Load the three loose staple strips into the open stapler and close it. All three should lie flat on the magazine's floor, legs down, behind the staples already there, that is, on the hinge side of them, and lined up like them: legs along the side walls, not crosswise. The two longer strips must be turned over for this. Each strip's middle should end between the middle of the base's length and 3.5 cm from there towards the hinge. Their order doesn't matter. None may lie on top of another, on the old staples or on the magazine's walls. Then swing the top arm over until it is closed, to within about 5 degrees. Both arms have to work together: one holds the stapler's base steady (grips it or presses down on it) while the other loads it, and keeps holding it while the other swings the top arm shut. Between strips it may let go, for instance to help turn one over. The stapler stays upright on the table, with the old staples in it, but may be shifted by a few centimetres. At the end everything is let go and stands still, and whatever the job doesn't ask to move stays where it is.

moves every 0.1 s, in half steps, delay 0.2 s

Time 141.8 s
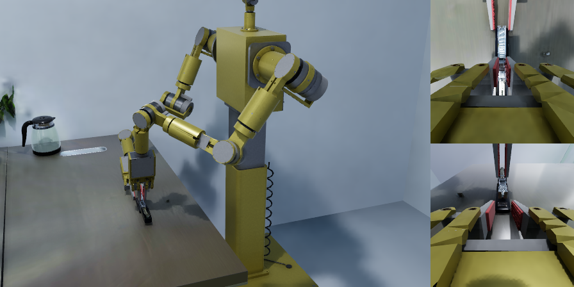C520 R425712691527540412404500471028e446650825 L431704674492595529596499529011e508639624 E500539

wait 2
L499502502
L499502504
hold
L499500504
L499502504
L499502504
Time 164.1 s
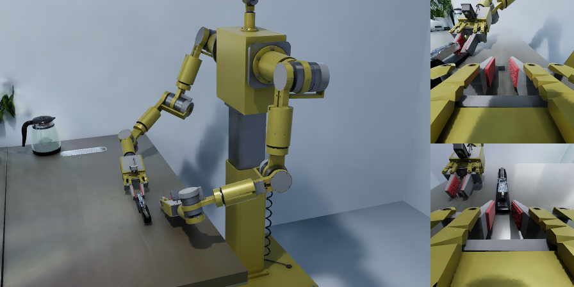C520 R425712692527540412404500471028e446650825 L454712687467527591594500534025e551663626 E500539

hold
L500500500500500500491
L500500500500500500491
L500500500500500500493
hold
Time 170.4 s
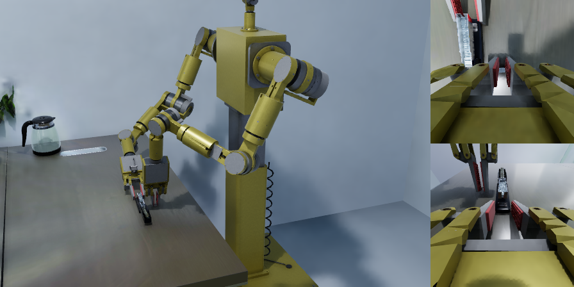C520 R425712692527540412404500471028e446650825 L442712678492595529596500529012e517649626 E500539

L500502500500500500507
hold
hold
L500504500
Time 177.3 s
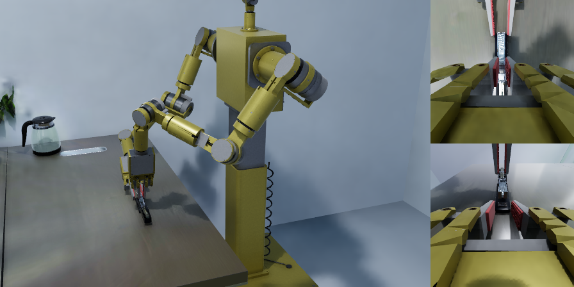C520 R425712692527540412404500471028e446650825 L431702675492595530596499528011e507638624 E500539

L499504497
L501504498
L501504496
L501504496
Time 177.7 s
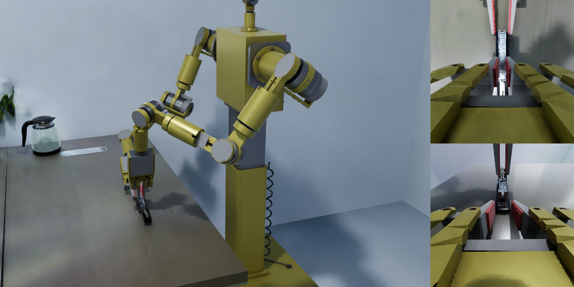C520 R425712692527540412404500471028e446650825 L430703675491595530596500529011e507638623 E500539

L501504496
L501504496
L501504498
hold
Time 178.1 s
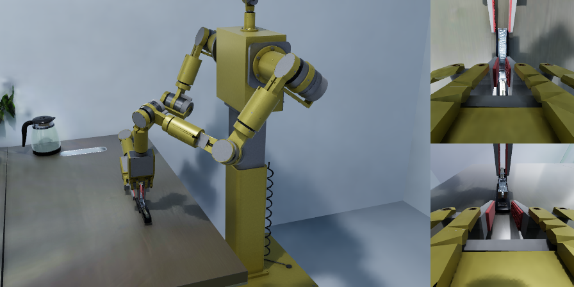C520 R425712692527540412404500471028e446650825 L430703674491595530596500529011e507638623 E500539

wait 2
L501502498
L501504498
L501504496
L501502498
L501502498
hold
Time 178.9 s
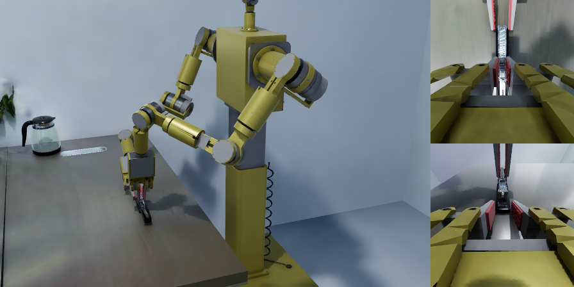C520 R425712692527540412404500471028e446650825 L431704673491595530596500529011e507638623 E500539

hold
hold
hold
L502500501
L504500501
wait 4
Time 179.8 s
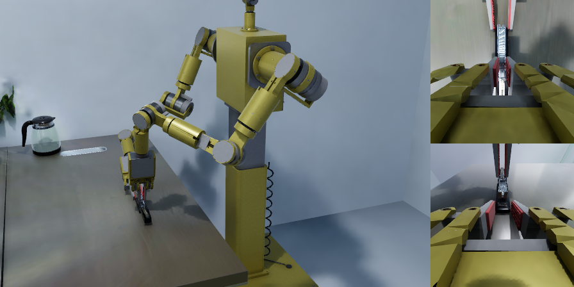C520 R425712692527540412404500471028e446650825 L431704673491595530596500529011e508638623 E500539

L500502500
L500506500
L498506499
hold
hold
hold
hold
L499502502
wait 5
L499502502
L499502504
hold
hold
hold
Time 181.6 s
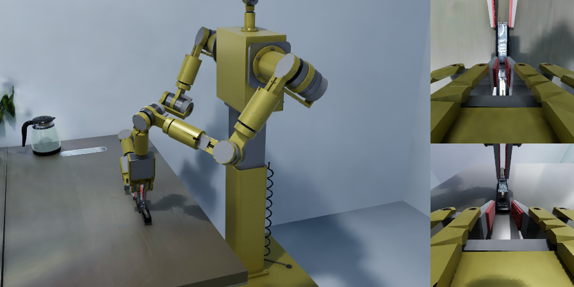C520 R425712692527540412404500471028e446650825 L431705673491595529596500529011e508639623 E500539

hold
hold
L501500503
hold
hold
hold
hold
L501500503
L501498503
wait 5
L501500503
L502498505
hold
hold
hold
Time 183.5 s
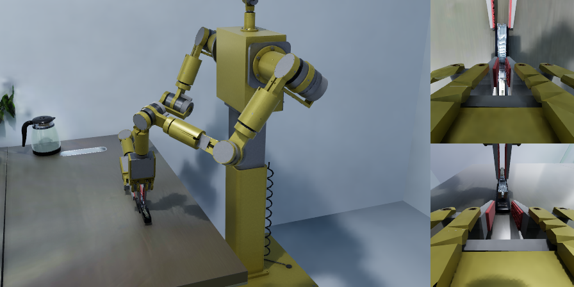C520 R425712692527540412404500471028e446650825 L431705673491595529596500529011e508639623 E500539

hold
hold
L500502500500500500512
L500502500500500500512
L500500500500500500510
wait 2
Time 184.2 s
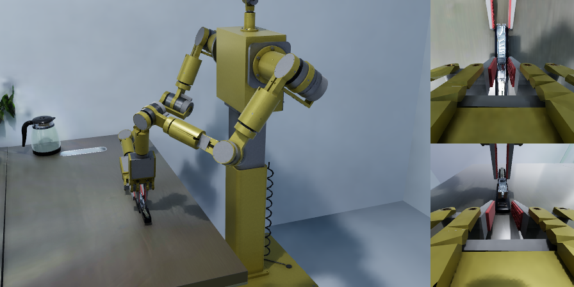C520 R425712692527540412404500471028e446650825 L431705674491595529596500529019e508639623 E500539

hold
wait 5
L500494500498500499500
L498486499496500499500
L497490503492500497489
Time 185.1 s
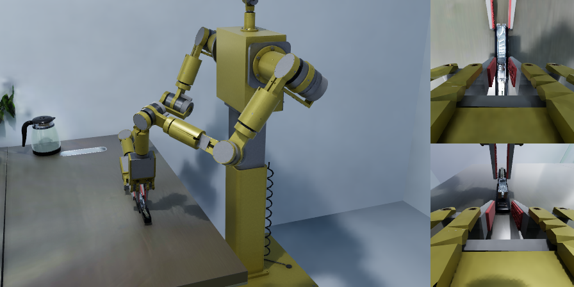C520 R425712692527540412404500471028e446650825 L431705674492595529596500529021e507639623 E500539

L495498502486500497489
L495500502486502497492
L497498503489502496500
L497498501492500497500
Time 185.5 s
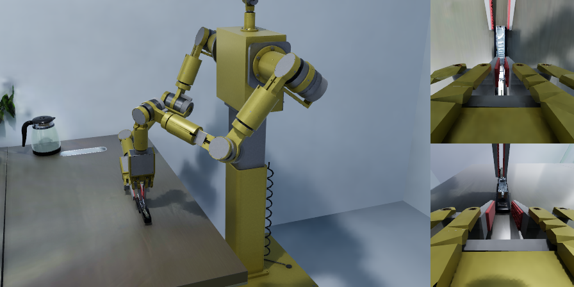C520 R425712692527540412404500471028e446650825 L431704674494597523596499529008e504636626 E500539

hold
hold
hold
hold
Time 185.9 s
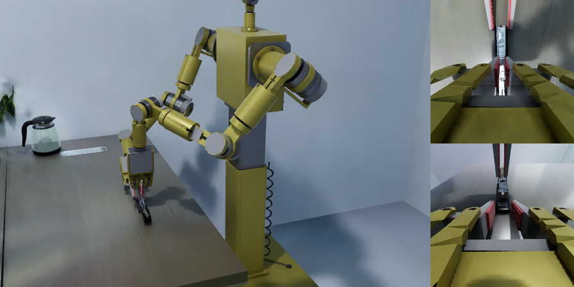C520 R425712692527540412404500471028e446650825 L431704675495598518596499528008e502634628 E500539

hold
L498502499
L498504499
hold
L499504497
L497504497
L499504497
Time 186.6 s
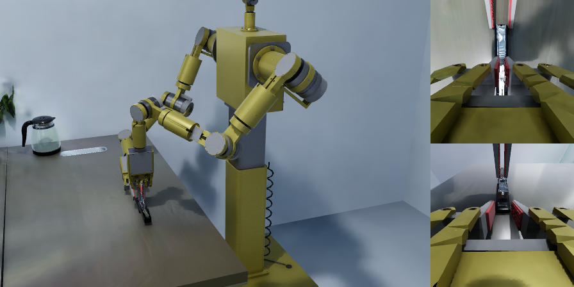C520 R425712692527540412404500471028e446650825 L431704674496598518596499528008e502634628 E500539

hold
Le499496491
Le499496491
hold
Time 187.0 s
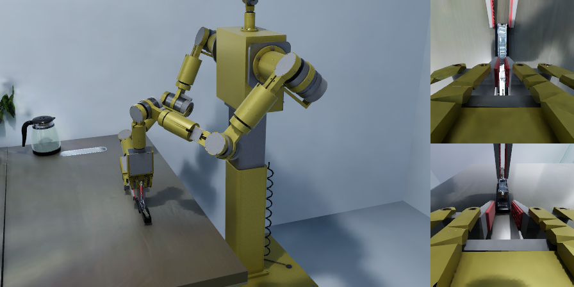C520 R425712692527540412404500471028e446650825 L430704675496598518596499528008e502634628 E500539

hold
hold
L498500499
L497500497
L498500495
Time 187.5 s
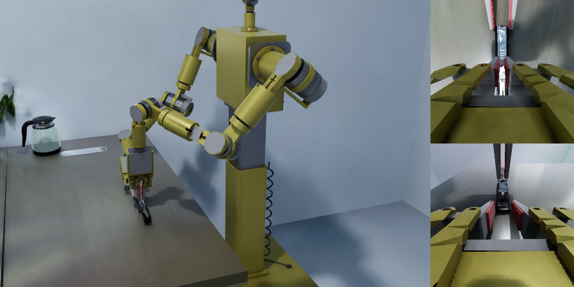C520 R425712692527540412404500471028e446650825 L430704675495598518596499528008e501633628 E500539

hold
hold
hold
hold
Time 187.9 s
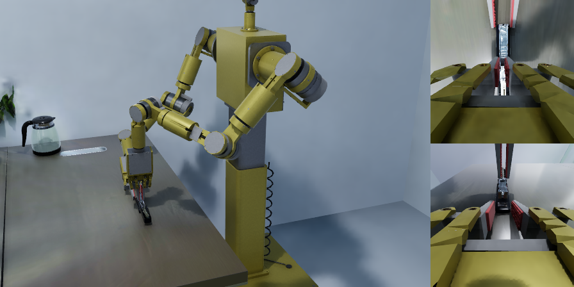C520 R425712692527540412404500471028e446650825 L430704674495598518596499528008e501633628 E500539

hold
L501502498
L500504500
L500506500
L501506498
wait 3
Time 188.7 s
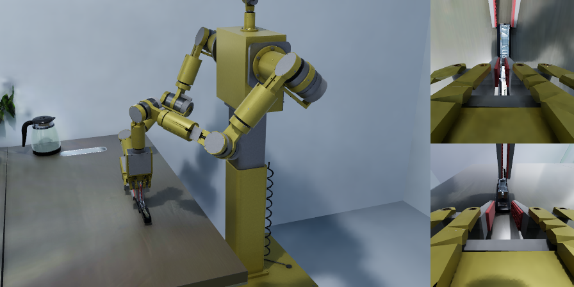C520 R425712692527540412404500471028e446650825 L429705674495598518596500529008e501633627 E500539

hold
L503500499
L504500500
hold
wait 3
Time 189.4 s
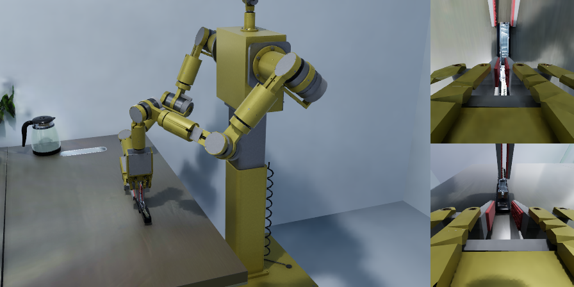C520 R425712692527540412404500471028e446650825 L430705674495598518596500529008e502633627 E500539

L500502500
L500504500
L502504501
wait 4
L500502500
L497504501
hold
hold
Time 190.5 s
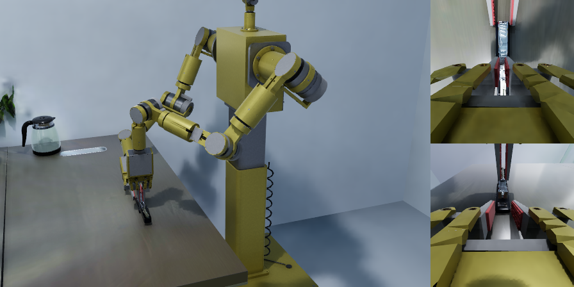C520 R425712692527540412404500471028e446650825 L430705674495598518596499529008e502634627 E500539

hold
hold
L501500498500500500492
L500500500500500500492
hold
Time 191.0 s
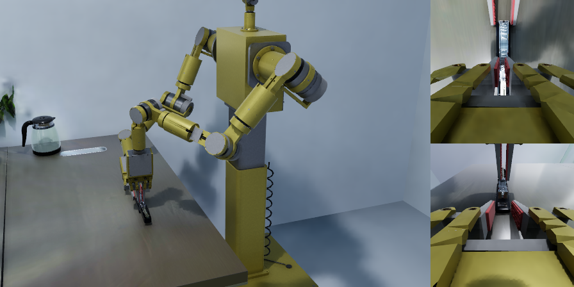C520 R425712692527540412404500471028e446650825 L430706674495598518596499529006e502634627 E500539

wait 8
L500494500
L501486498
L500482500
L499482502
L500490500
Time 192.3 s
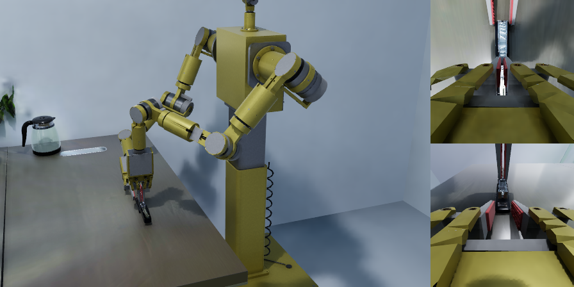C520 R425712692527540412404500471028e446650825 L430705673496598518596499528004e502633627 E500539

hold
hold
hold
L511500504
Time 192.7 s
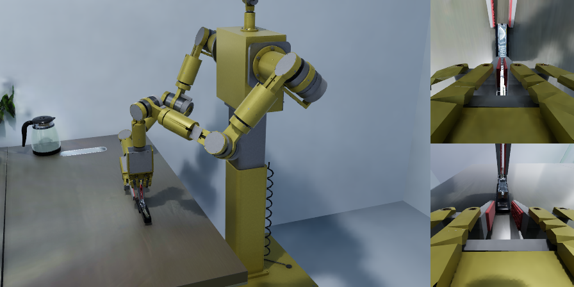C520 R425712692527540412404500471028e446650825 L430703673495598518596499528004e501633627 E500539

L523500508
L525500507
L525500507
L525500507
L523502508
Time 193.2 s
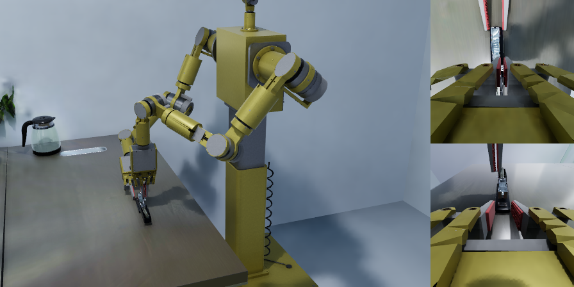C520 R425712692527540412404500471028e446650825 L434701675495598518596500528004e503635626 E500539

L513502505
L514504503
L516504504
L517506506
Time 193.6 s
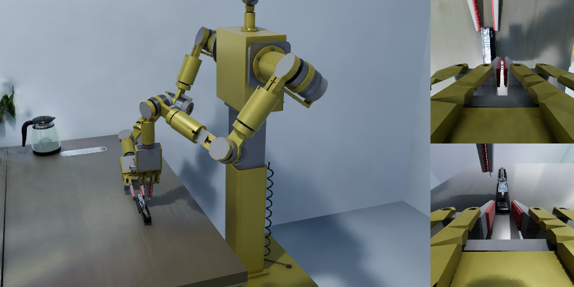C520 R425712692527540412404500471028e446650825 L438702676495598518596500528004e505637626 E500539

L515506506e514518507
L509504503e511516510
L503506503
L502510501
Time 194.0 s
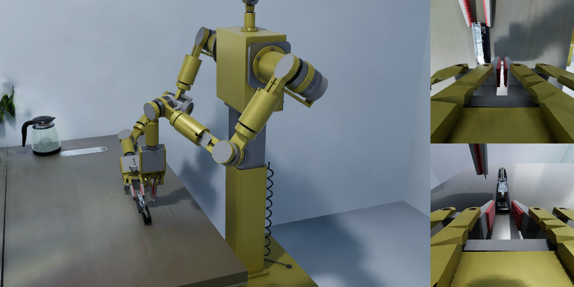C520 R425712692527540412404500471028e446650825 L441703676495598517596499529004e508640626 E500539

L502512501
L500512500
L500510500
L502508501
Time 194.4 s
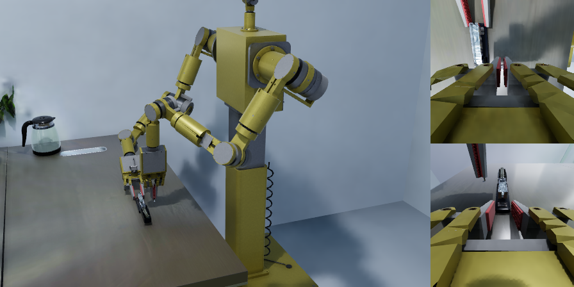C520 R425712692527540412404500471028e446650825 L442704677495598518596500529004e509641626 E500539

L502506501
L500506500
L500506500
L500506500e506510507
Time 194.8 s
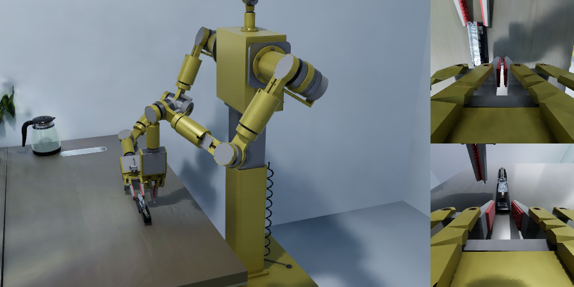C520 R425712692527540412404500471028e446650825 L442706677495598518596499529004e509642627 E500539

L500506500e505510508
L502506501
L500506500
L500506500
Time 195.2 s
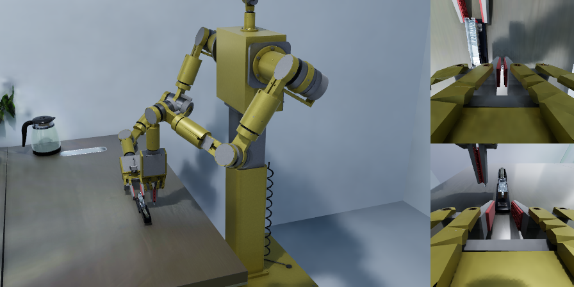C520 R425712692527540412404500471028e446650825 L442707677495598518596500529004e510643627 E500539

L500504500
L500504500
L500506500
L500506500
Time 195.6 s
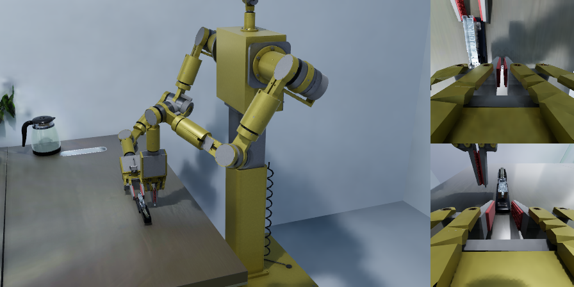C520 R425712692527540412404500471028e446650825 L442708677495598518596499529004e510643628 E500539

L501506498
L501504498
hold
hold
